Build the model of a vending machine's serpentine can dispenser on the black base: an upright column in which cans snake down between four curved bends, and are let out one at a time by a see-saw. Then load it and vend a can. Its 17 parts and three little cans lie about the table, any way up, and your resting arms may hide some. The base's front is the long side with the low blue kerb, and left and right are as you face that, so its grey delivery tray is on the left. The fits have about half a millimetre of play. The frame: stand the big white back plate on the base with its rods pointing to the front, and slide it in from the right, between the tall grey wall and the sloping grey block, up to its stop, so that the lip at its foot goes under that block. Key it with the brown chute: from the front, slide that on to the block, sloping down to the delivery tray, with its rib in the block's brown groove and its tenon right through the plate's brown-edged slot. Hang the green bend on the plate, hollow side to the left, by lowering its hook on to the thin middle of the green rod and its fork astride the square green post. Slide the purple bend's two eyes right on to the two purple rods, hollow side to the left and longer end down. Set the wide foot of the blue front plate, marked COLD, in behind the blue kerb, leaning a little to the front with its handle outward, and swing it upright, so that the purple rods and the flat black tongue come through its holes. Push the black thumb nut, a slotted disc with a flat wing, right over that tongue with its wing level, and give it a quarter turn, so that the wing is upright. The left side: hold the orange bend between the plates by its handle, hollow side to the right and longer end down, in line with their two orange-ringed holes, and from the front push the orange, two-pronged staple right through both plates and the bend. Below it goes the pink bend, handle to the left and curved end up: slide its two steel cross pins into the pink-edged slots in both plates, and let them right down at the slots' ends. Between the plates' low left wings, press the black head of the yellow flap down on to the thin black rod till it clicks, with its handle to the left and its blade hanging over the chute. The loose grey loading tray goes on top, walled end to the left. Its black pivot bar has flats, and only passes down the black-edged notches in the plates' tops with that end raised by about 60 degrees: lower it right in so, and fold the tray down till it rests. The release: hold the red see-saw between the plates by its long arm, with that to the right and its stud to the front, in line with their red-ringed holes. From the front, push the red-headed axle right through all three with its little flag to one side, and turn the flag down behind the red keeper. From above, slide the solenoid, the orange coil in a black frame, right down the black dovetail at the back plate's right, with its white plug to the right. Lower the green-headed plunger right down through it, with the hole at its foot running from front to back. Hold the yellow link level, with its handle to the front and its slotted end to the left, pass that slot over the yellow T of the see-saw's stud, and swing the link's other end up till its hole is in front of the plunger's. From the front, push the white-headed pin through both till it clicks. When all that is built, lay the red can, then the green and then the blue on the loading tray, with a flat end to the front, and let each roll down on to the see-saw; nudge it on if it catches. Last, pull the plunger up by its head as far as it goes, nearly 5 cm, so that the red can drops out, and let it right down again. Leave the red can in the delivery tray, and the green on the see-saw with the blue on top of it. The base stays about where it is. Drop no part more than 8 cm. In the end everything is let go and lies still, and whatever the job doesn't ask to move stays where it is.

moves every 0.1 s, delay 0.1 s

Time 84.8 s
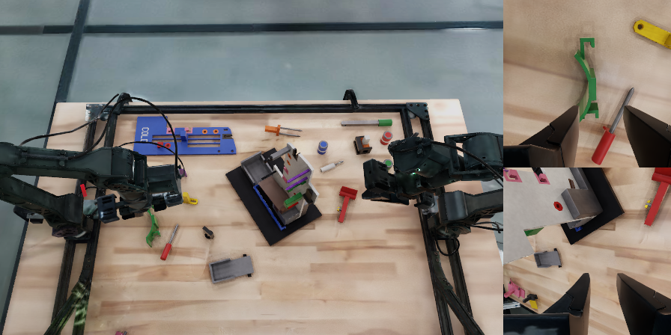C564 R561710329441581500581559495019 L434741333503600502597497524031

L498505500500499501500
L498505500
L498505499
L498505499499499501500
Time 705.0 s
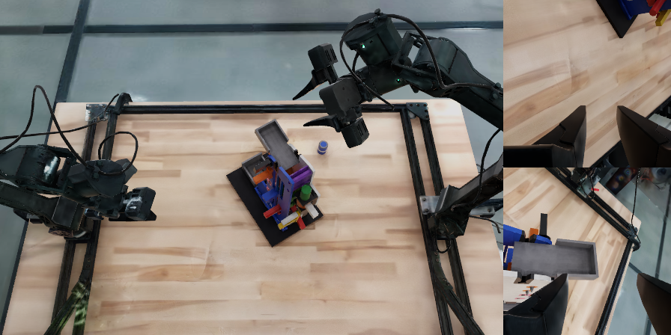C564 R520667363424565503460450577049 L446710319561579492576439478022

R496513527511505500500
R495515529511505500500
R497518527511505498500
R499521527511505496500
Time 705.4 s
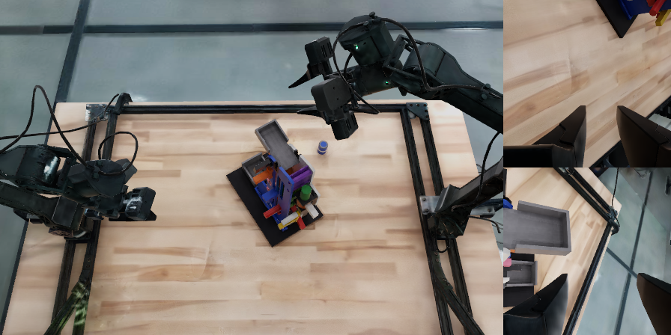C564 R519672374425563517465440572049 L446710319561579492576439478022

R500524529511506495500
R502526526511505494500
R503529522510504493500
R504530521510503492500
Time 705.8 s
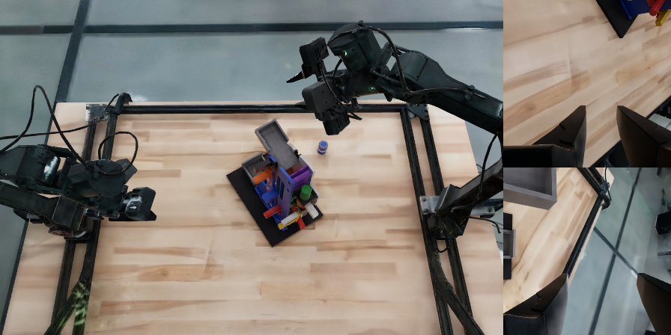C564 R519681384431565532466432564049 L446710319561579492576439478022

R506533517509502490500
R508534513508501489500
R507532511507501489500
R508533507507500488500
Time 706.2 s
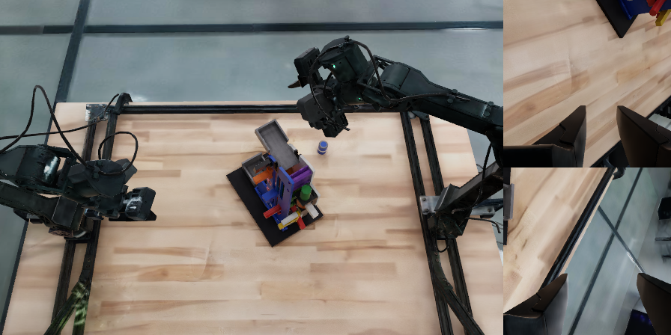C564 R522693390441569541458430557049 L446710319561579492576439478022

R509535504507499487500
R508532502505498488500
R508530499505497488500
R510533497505496486500
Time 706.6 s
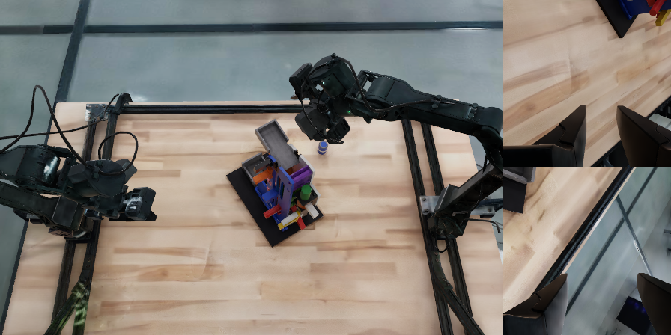C564 R525706392452574546445433550049 L446710319561579492576439478022

R509528497504497488500
R509527496504496488500
R510531493505495486500
R509524495504496489500
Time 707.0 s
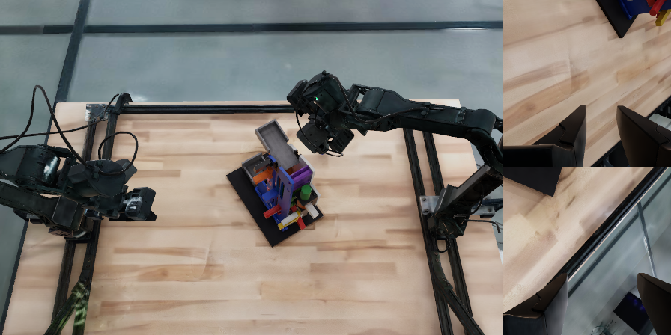C564 R528717390462579549432441543049 L446710319561579492576439478022

R510524494504495488500
R512527493505494486500
R515532490506491483500
R515530491507491483500
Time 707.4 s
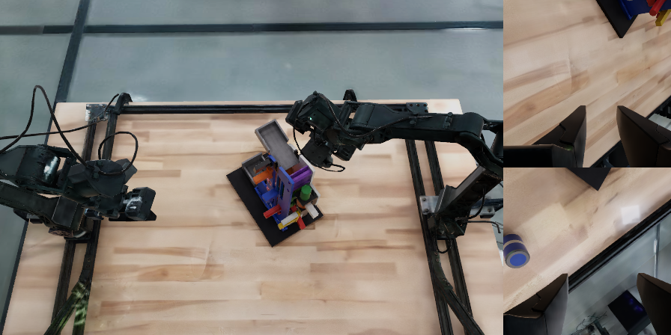C564 R532728387473582551419452533049 L446710319561579492576439478022

R515527491507491483500
R516526491507491483500
R515523492507490484500
R515520493507490485500
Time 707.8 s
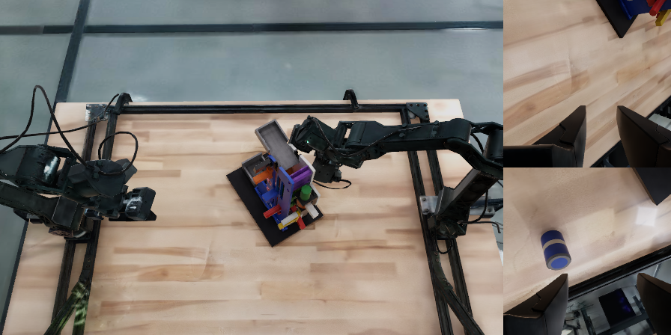C564 R538739383485581556406470518049 L446710319561579492576439478022

R509511495505494491500
R508509496506494491500
R508509497507492489500
R507507498506493492500
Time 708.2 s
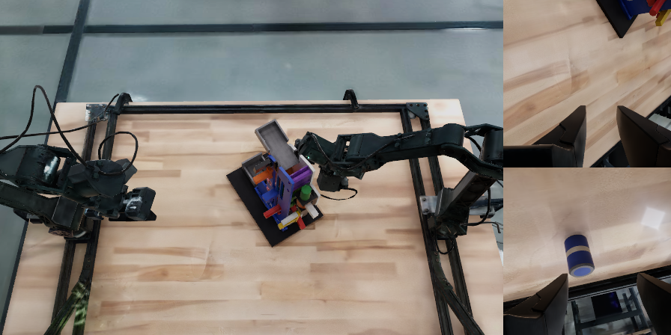C564 R542744381491578562402483506049 L446710319561579492576439478022

R506504498507493492500
R507504498509491490500
R505505501507492492500
R502506503503496496500
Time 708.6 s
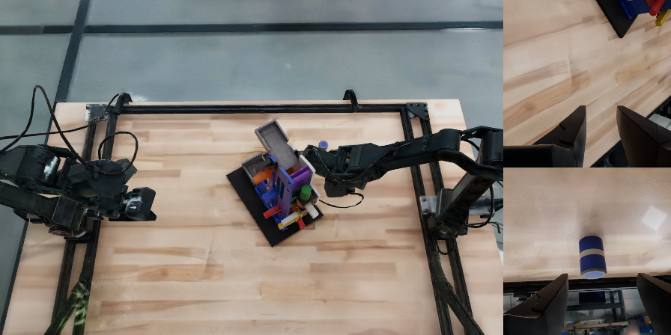C564 R544746380492572569400496493049 L446710319561579492576439478022

R500504504502499499500
R500504504
R500504504501499498500
R500504503501498498500
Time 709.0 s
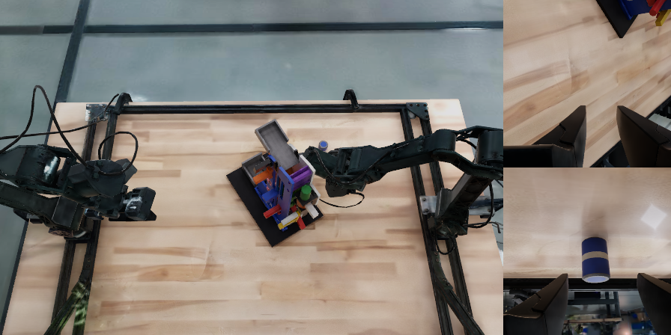C564 R544748381492570571400498491049 L446710319561579492576439478022

R500504503
R501503502
R501501500
hold
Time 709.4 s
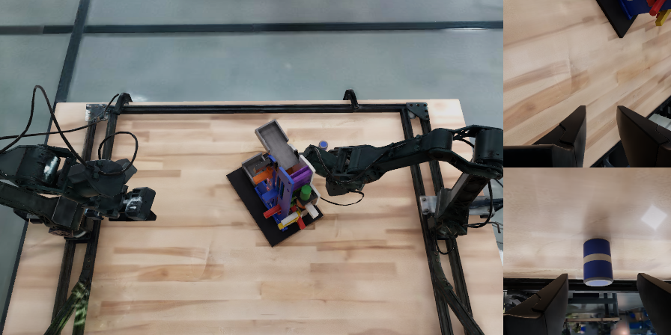C564 R544749383492570571401500490049 L446710319561579492576439478022

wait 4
R499507507501502500500
R498512512501503500500
R499512512501503500500
R499509510501503500500
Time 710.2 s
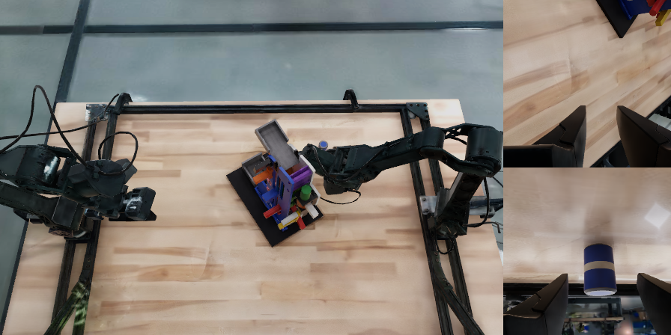C564 R544752385494569572400500492049 L446710319561579492576439478022

R499507508
R499506507500502500500
R500506505
R500504503
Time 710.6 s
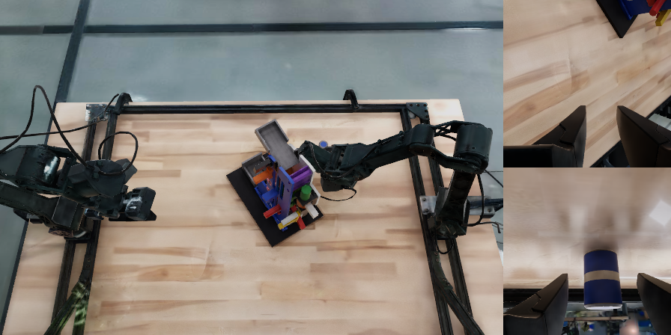C564 R544755388496569572400500495049 L446710319561579492576439478022

R500504502500501500500
R500504503
R499503504500501500500
R499503504500502500500
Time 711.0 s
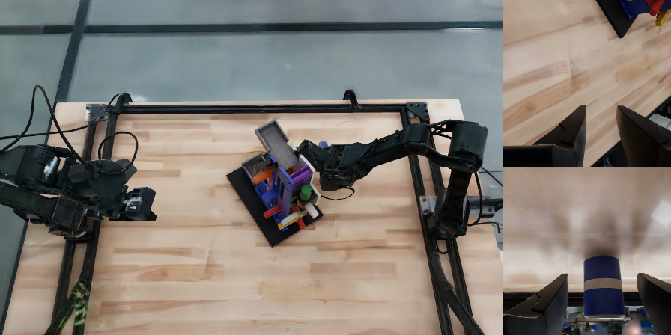C564 R544756390497569572400500496049 L446710319561579492576439478022

R500503503
R500502501501500500460
R501501501501500499460
R500501500500500499463
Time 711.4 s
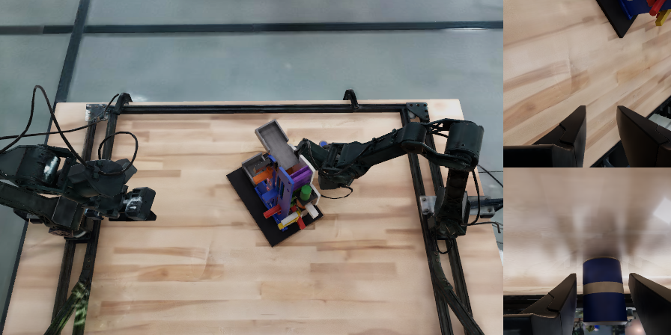C564 R544757391498569573400499498031 L446710319561579492576439478022

R500500500500500500475
R500500500500500500475
R500501499500500500475
hold
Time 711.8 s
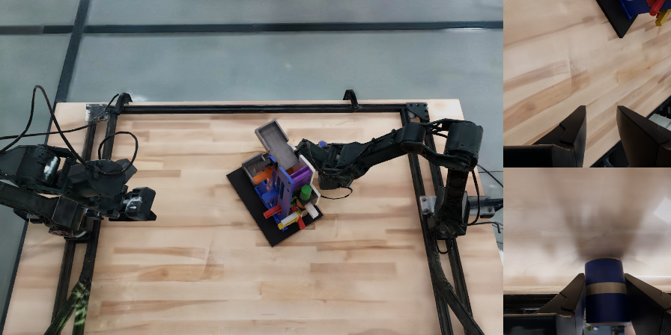C564 R543757391498568573400500498025 L446710319561579492576439478022

hold
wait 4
R501492500
R501484500
R497475501499501502490
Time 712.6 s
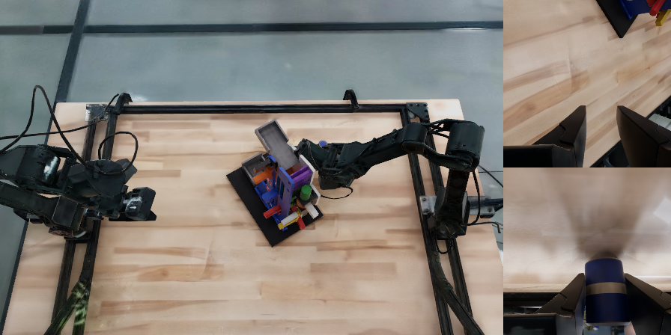C564 R544755391498568573400500498025 L446710319561579492576439478022

R493469501498502505490
R487469500496503511490
R483472500495505516490
R481472500494506518490
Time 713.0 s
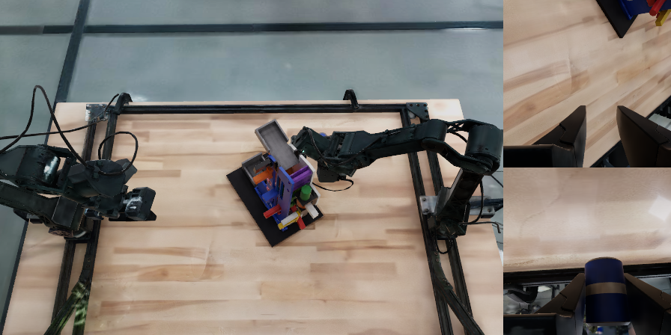C564 R540744391494571570400491501025 L446710319561579492576439478022

R483471500494506518490
R484470499494505518490
R484469499494505517490
R485467497493505517490
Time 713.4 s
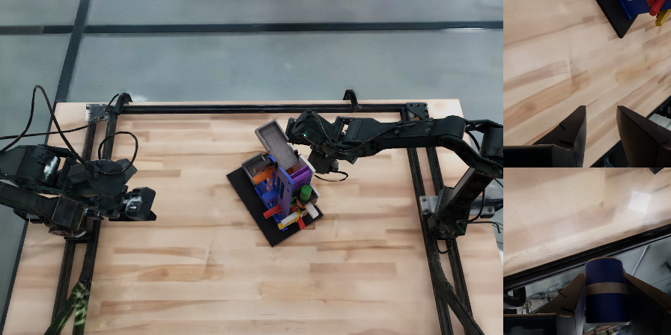C564 R534733391482574565406467511025 L446710319561579492576439478022

R487466496492505517490
R488466495492505517490
R489466494491505517490
R490466492490504516490
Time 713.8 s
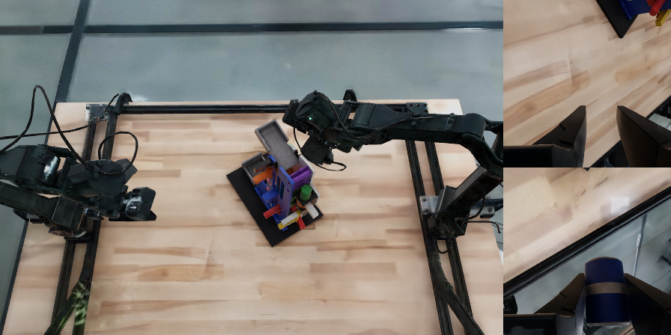C564 R529720389470575559417449522025 L446710319561579492576439478022

R490465491490504516490
R490466489489503515490
R490468488488503515490
R490469485487502514490
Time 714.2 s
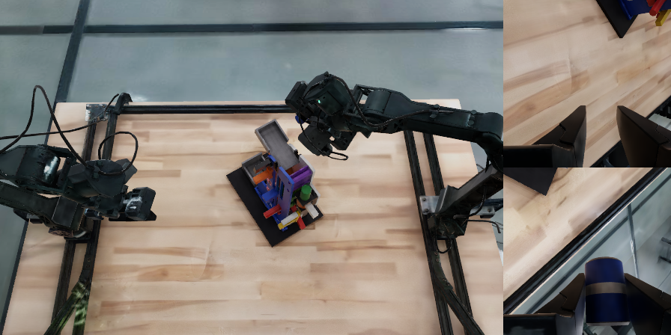C564 R526707386457575550431437535025 L446710319561579492576439478022

R491470484486502513490
R491472482485502512490
R492473481484502511490
R492474480484501510490
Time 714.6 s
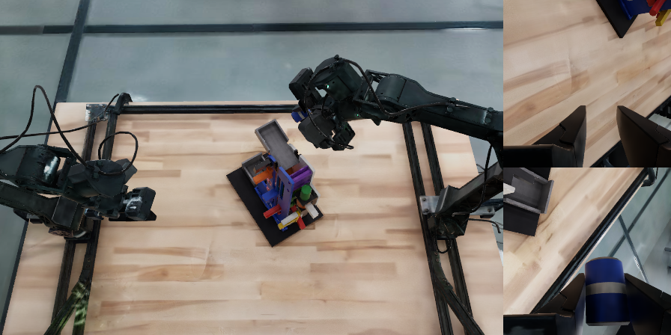C564 R522696380445575536444435551025 L446710319561579492576439478022

R492475479483500510490
R492478478483500508490
R492479477482500507490
R493481477482500506490
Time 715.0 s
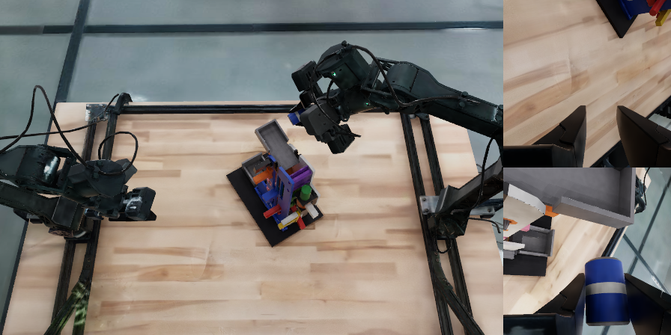C564 R519687372436575519452442566025 L446710319561579492576439478022

R493482476481499505490
R491488477481498502490
R489495477482498500490
R492498485489498500490
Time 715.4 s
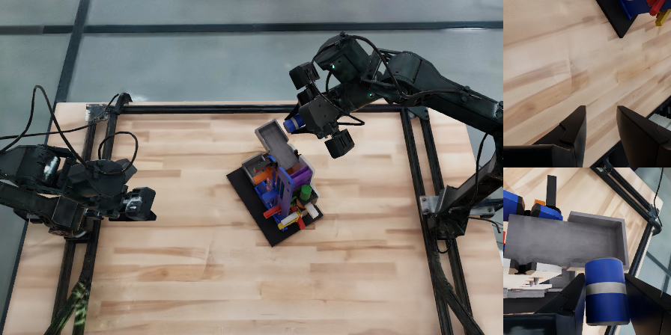C564 R516682363433574499454459579025 L446710319561579492576439478022

R494499488491498499490
R494499489491499499490
R493500488490499499490
R495499490492499499490
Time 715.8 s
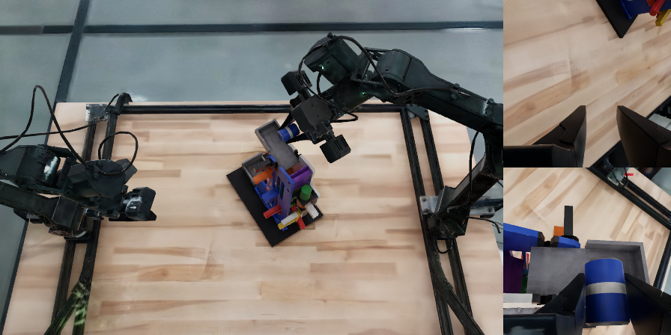C564 R513683357434574488452471583025 L446710319561579492576439478022

R496499491494498499490
R497499493495499499490
R497499494495500499490
R498499495496500499490
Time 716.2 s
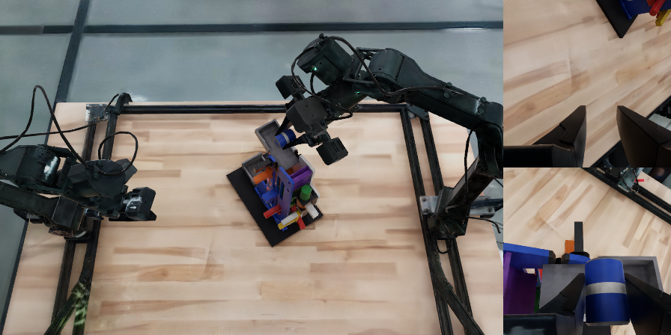C564 R511683354436574480451480585025 L446710319561579492576439478022

R498499495496499499490
R498499495496499500490
R498499496
R499500498
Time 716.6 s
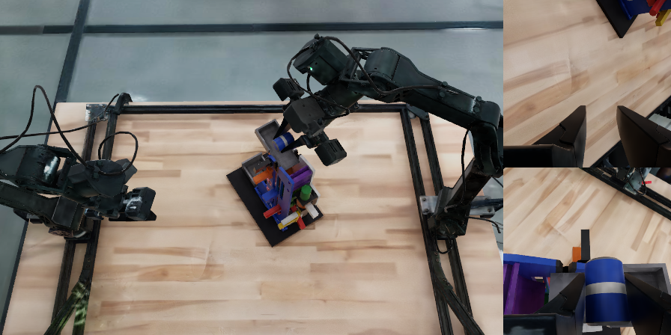C564 R510683352437573476450485585025 L446710319561579492576439478022

hold
hold
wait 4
R499504501
R499508501
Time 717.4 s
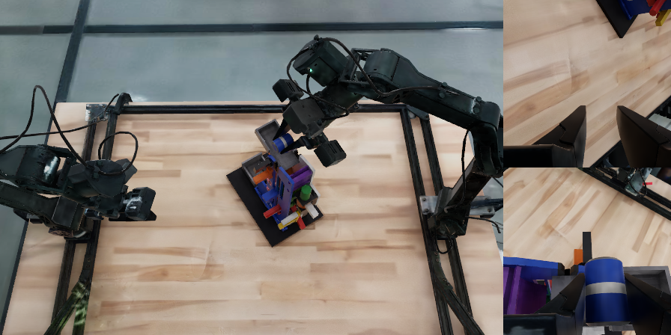C564 R510683352436573476450485585025 L446710319561579492576439478022

R498509500500500499490
R499507500
R499506501
R499506501
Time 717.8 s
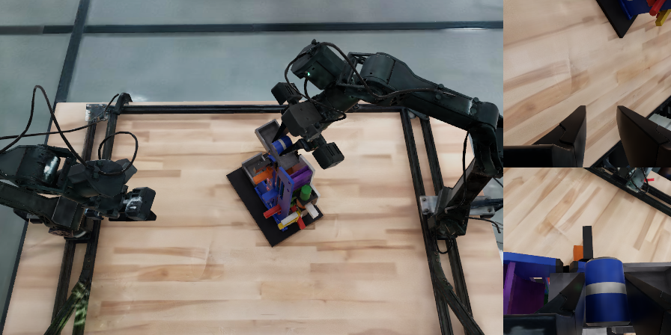C564 R510686352437574476450485585025 L446710319561579492576439478022

R500504501
R500504501
R500504501
R499504500
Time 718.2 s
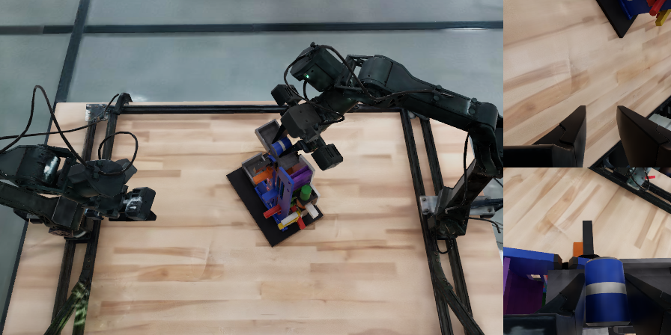C564 R510688352437574476450486586025 L446710319561579492576439478022

R500503500
hold
hold
hold
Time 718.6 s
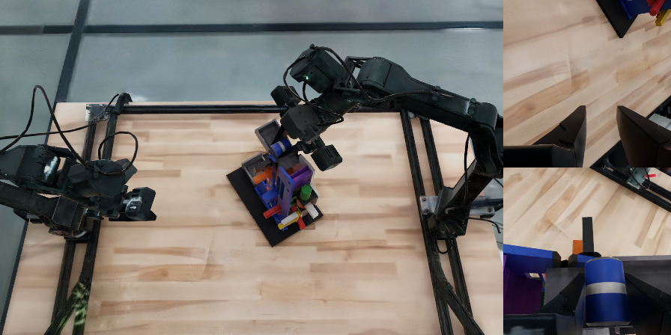C564 R510689352437574476450486586025 L446710319561579492576439478022

hold
R500499500500500500514
R500500500500500500510
R499500500500500500508
hold
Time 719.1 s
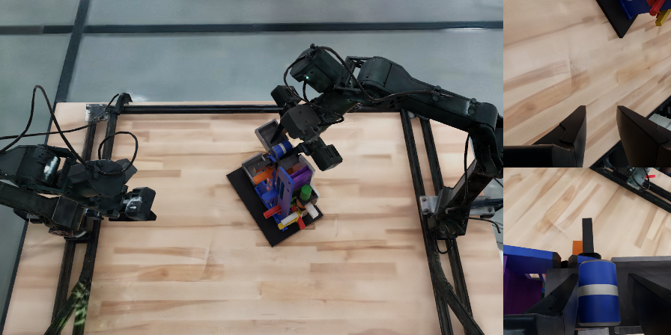C564 R510689352437574476450486586035 L446710319561579492576439478022

hold
hold
R501494500
R501486498
R502479497
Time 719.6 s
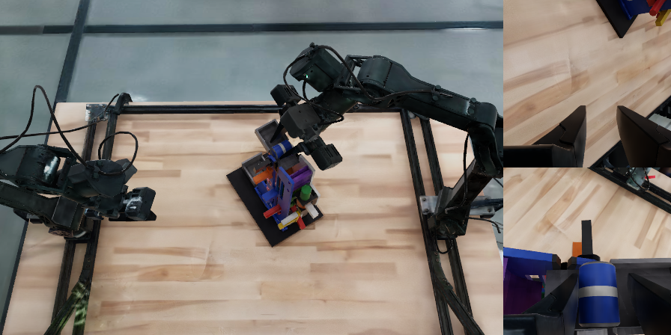C564 R510687352437574476450486585035 L446710319561579492576439478022

R502477496
R501486498
R500495499
hold
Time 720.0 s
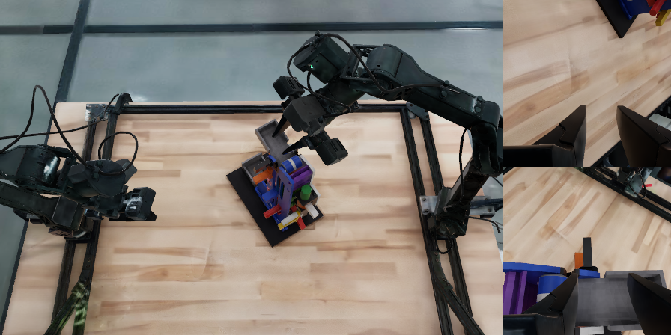C564 R510680351437574476450485585035 L446710319561579492576439478022

hold
hold
hold
hold
